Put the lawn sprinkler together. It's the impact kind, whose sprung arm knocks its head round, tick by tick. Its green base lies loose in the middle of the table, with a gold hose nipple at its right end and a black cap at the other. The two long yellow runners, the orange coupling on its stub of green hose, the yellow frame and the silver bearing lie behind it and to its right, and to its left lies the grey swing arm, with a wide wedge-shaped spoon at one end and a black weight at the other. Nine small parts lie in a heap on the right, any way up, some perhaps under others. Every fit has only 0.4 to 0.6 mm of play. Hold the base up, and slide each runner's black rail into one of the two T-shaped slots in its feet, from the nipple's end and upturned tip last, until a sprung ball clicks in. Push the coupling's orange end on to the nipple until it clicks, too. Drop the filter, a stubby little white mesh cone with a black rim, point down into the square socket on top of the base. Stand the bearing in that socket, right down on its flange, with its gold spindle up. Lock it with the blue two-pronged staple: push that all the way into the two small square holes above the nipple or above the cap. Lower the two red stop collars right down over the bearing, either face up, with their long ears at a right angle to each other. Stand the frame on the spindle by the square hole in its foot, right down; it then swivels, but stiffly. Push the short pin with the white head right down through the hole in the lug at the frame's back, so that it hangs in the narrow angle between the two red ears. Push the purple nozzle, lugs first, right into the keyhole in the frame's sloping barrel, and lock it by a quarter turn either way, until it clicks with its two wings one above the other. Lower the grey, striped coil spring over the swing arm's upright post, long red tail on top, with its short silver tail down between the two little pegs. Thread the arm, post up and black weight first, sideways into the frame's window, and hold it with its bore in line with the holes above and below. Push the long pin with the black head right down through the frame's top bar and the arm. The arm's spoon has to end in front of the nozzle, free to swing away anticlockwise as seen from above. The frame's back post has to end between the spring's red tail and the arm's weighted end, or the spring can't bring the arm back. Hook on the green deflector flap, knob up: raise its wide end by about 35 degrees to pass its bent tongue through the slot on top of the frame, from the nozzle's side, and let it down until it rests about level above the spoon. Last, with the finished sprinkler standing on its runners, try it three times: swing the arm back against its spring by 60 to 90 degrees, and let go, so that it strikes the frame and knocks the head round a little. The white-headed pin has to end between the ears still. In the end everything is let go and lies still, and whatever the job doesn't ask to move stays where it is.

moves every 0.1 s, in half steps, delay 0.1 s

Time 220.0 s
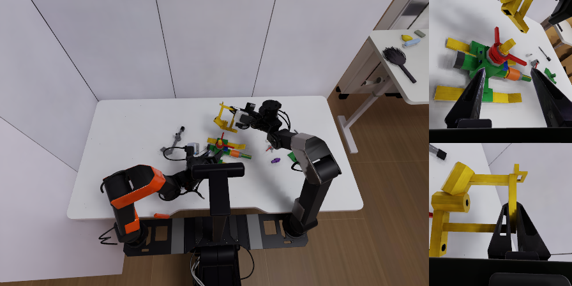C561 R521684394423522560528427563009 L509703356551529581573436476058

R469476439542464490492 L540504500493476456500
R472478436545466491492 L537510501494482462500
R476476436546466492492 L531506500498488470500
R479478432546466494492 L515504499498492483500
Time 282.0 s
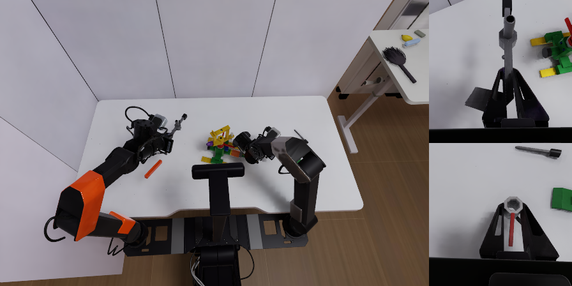C561 R574718374563550560569500427020 L466685365539562568587497452010

R472454507489488505490 L577412463498542501490
R459418508489480510490 L575420448498546501490
R452396502488476513490 L573426436498550501490
R445394497490470516490 L570444421498552501490
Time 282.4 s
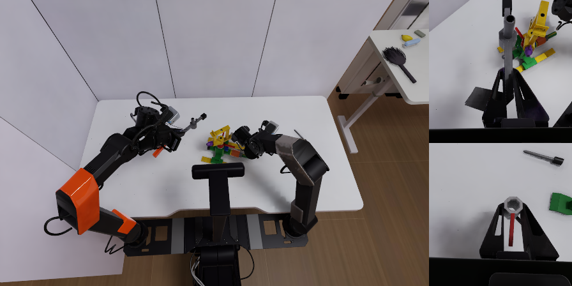C561 R569709374556557560575494435020 L480669356557563552569498427010

R440404493489464517490 L570452413500556500490
R427428490487454518490 L563492425500548500490
R416444489489448517490 L558522446499538498490
R413450484490446516490 L547572469497526499490
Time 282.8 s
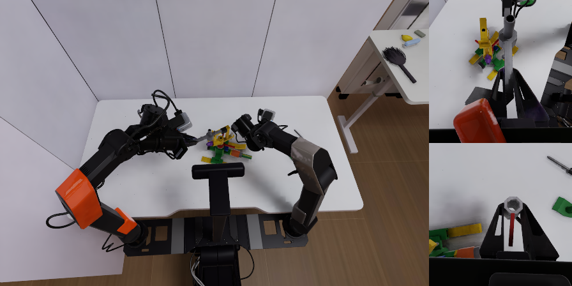C561 R556694373533568565591495459020 L493661342572561531541499409010

R416448480492444515490 L540608482496518502490
R418442477498444514490 L524614485496512505490
R421438473500444513490 L515596481495512503490
R424434465505442513490 L506552486496506502490
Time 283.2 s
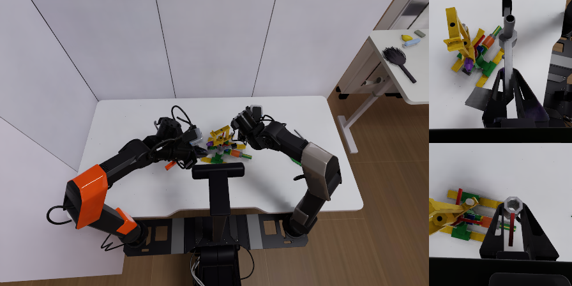C561 R540685369500575567600502498020 L500678339575562522529498404010

R429430462506442512490 L500522491
R435426457509444513490 L500504496
R437422456513444512490
R443422450515444512490 L498504496
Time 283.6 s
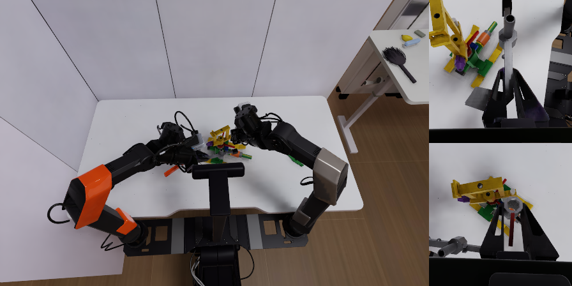C561 R525673362468571562592508538020 L501682338576562520527498404010

R448422446518444513490
R453450443520448512490
R456476441522448511490
R470520437521450510490
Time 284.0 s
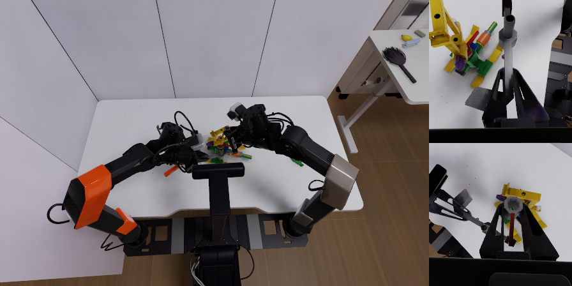C561 R514661352440560553570507571020 L501682338576562520527498404010

R481542436521454510490
R496546453514472506490
R503540471506486504490
R504522487503494501490
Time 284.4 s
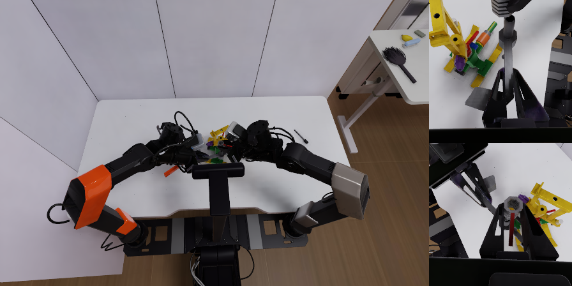C561 R510668342425552542549501587020 L501682338576562520527498404010

R504512494
hold
hold
hold
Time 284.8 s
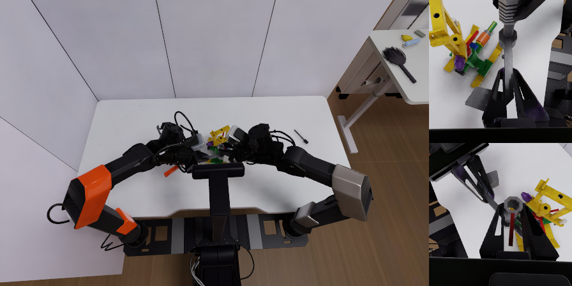C561 R510670341425551541548500588020 L501682338576562520527498404010

hold
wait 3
R501498502
R499496503
R499492503
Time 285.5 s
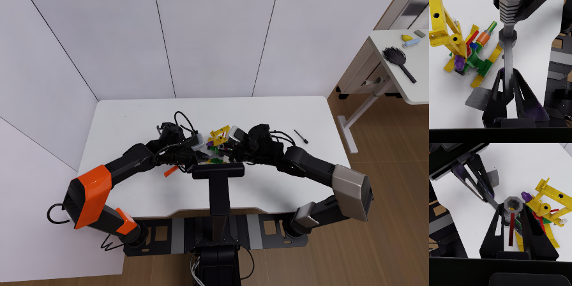C561 R510670341424551541547500588020 L501682338576562520527498404010

R499490503
R499492503
R499496503
hold
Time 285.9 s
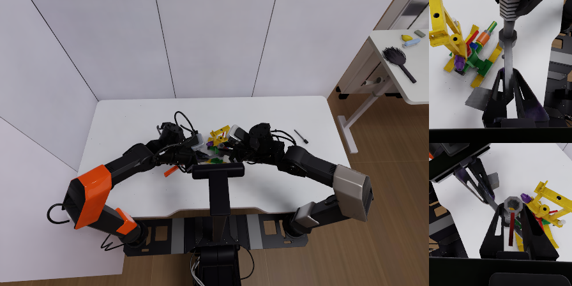C561 R510669341424551541547500588020 L501682338576562520527498404010

hold
hold
hold
hold
hold
